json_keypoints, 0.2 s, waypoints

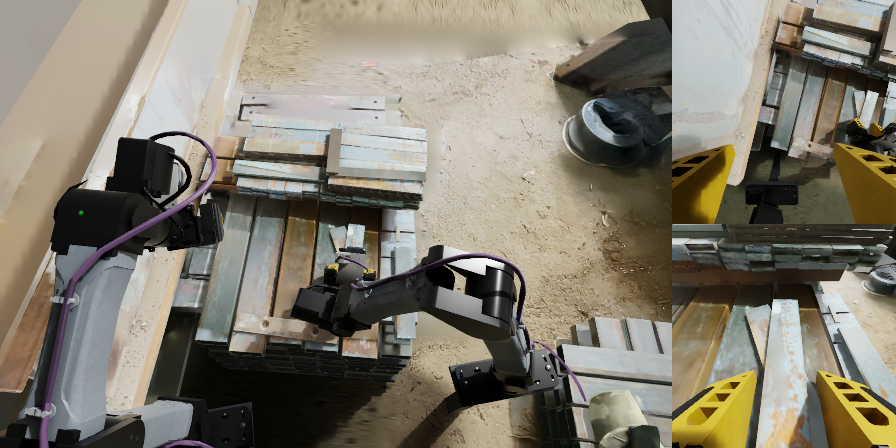R 278 -43 18, 81 -27 -53, -30 -95 2, 57. L 278 254 294, 45 1 -89, 1 -100 -1, 93. Camera -96 56 889, 50 -8 -86, -17 -99 0
{"right": {"points": [180.9, -10.6, 81.5, 289.3, -5.9, 17.2, 265.9, -79.6, 18.9]}, "left": {"points": [223.6, 252.6, 401.2, 278.5, 197.8, 293.6, 277.6, 310.8, 294.9]}}

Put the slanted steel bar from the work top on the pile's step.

{"right": {"points": [182.2, -10.1, 83.8, 291.0, -4.9, 20.2, 267.2, -78.8, 20.9]}, "left": {"points": [223.5, 252.7, 401.3, 278.4, 197.8, 293.8, 277.6, 310.8, 295.0]}}
